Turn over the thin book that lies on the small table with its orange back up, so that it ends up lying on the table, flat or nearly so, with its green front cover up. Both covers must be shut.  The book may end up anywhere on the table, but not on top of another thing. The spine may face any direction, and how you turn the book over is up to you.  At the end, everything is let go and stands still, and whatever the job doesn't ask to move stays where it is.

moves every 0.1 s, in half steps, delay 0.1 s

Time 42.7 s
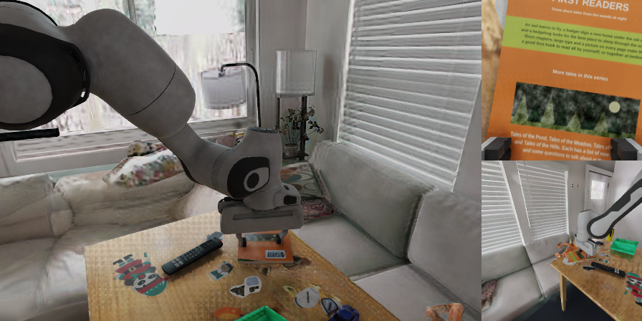C521 R511617409500600499599501511077e435503344

R499512541502484500500
R499512541502484500500
R497512542502484500500
R499512541500484498500
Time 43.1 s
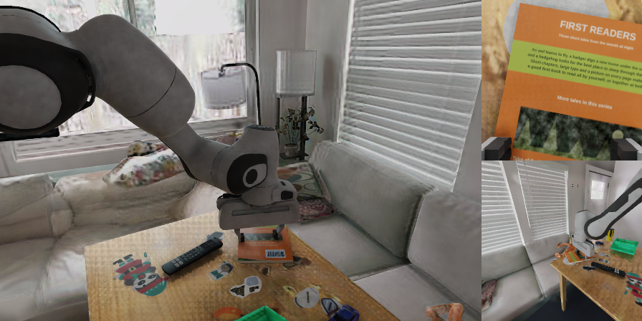C521 R510617415499600500599501516077e435505347

R499512541500484498500
R497512542500484498500
R503502528502486500500
R506490515502490500500
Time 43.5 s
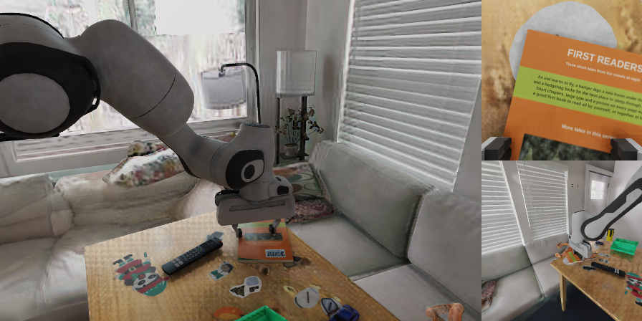C521 R508617420500600499598500521077e434507350

R503458512502500491500
R495430515500508482500
R476428537500516473495
R453438554499522467495
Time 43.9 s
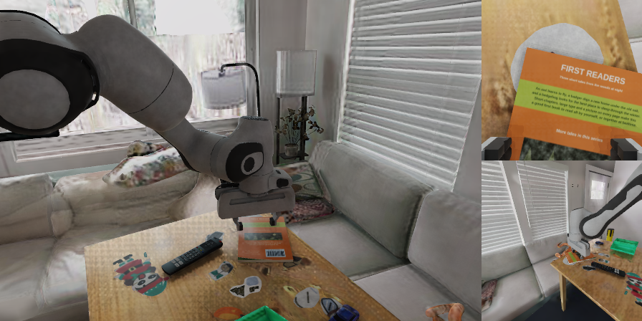C521 R509612424503600500598497519076e432505351

R448462549497518470500
R442480551497520470500
R446488552497520470500
R457490543497520472500
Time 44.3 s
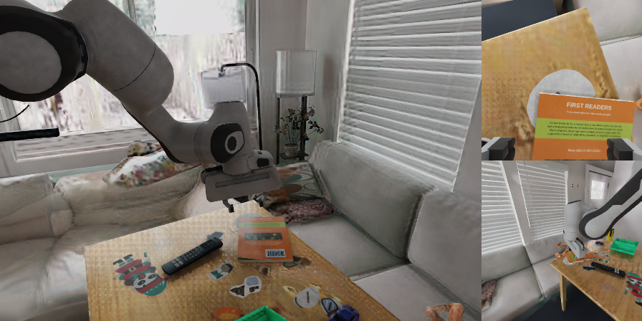C521 R502606434516599497598484508071e426499357

R454490548499520471495
R453490554499522469495
R458492547499518471500
R455494552499520469496
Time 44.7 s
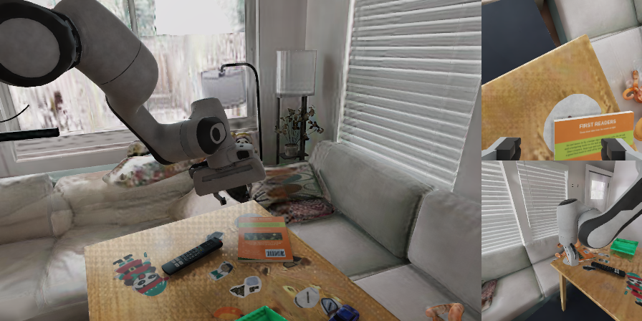C521 R495605443528596493596472497064e419497365

R454496558501522469495
R464498548499518471500
R465502551499520471500
R471506550497520472495
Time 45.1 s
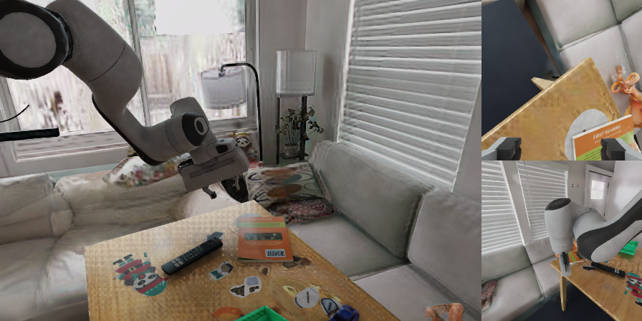C521 R487604452539591489590459487062e411497373

R477510549498520474495
R488516536497512480500
R493520532498510482496
R500520527498510482500
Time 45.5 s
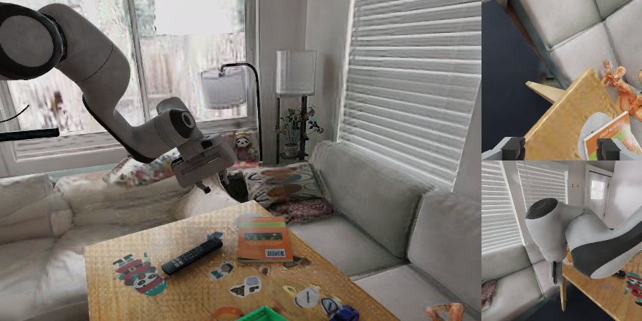C521 R481603459547587484584450479054e405499378

R502520524498508484500
R500518525498506484507
R499518523499506486500
R501518520499506486500
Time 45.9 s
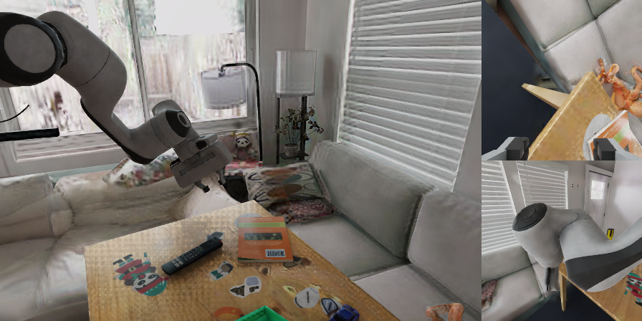C521 R479604462551584482580446475050e403502381

R500516518499504488500
R502516518497504488500
R503516514498502490500
R507516511498502490500
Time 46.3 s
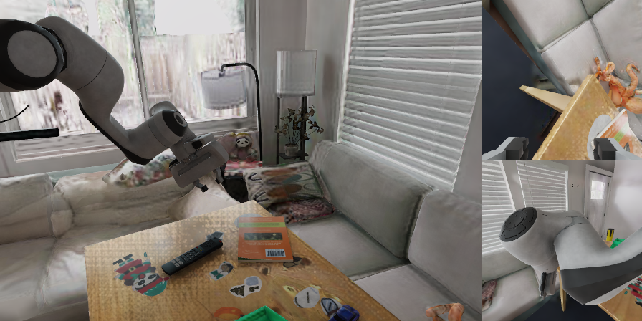C521 R477604465553582480577443472051e401504383

R508514506498500492500
R511514504499500494500
R511514502499498494500
R510512500
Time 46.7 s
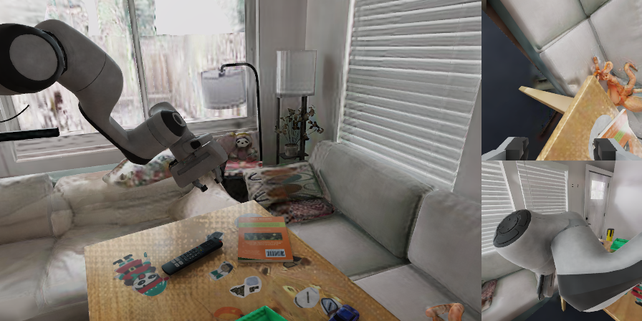C521 R477605466554581479576442471051e400506384

R510512500
R508512500
R505510503
R503506503
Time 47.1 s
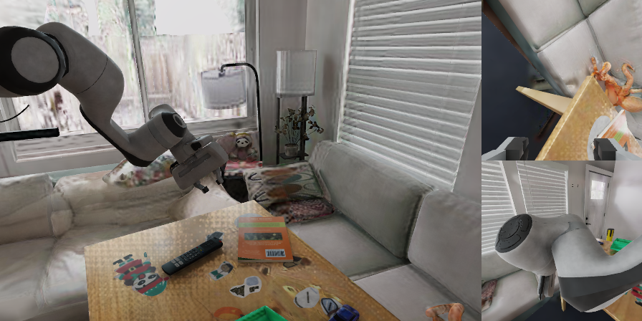C521 R478606465556580478575440472051e401507385

hold
hold
hold
hold
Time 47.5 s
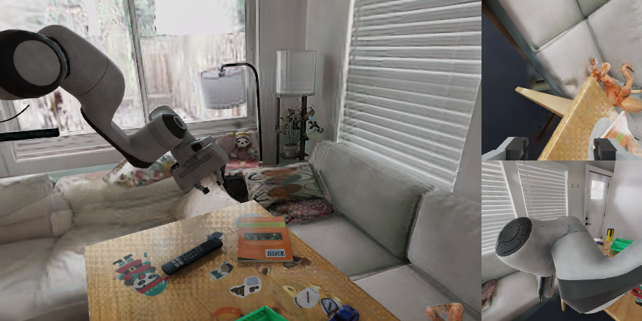C521 R478606466557580478575439472051e401508385

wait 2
R517500475497488507500
R536500452497476513500
R538502444496472517500
R546498424495466522506
R544492416493462524506
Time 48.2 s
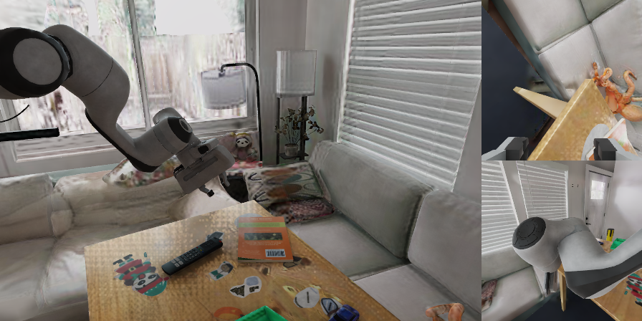C521 R482608464556581482577441478051e403507383

R528488426493466522500
R525486424493464524500
R523486425492460527500
R515486435493464524500
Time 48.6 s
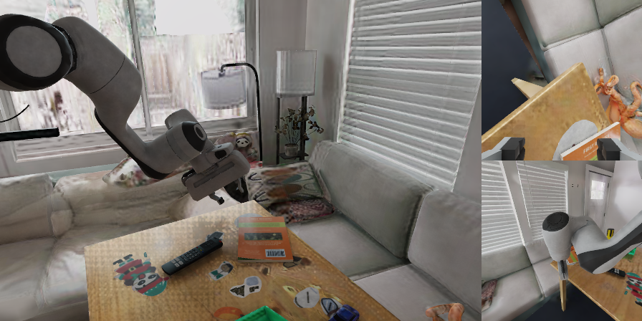C521 R493608452552585488585447494056e410503376

R520486429494462526506
R524486427494460526506
R518488436496464526505
R521486431496464526500
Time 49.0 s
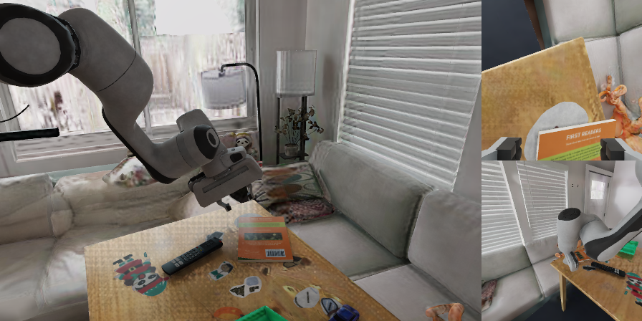C521 R500608442545589493589455511061e417500369

R524486429496462528500
R517486441498466525500
R520486438498464525506
R524486435498460527506
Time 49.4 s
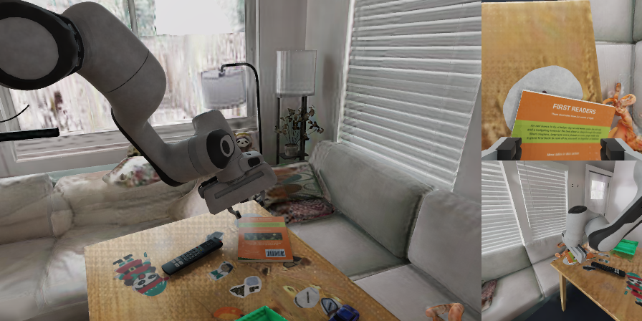C521 R506608433538592496590464524061e423499362

R516488445500464525500
R523488439498462525500
R526490436496460526500
R520492446497464523500
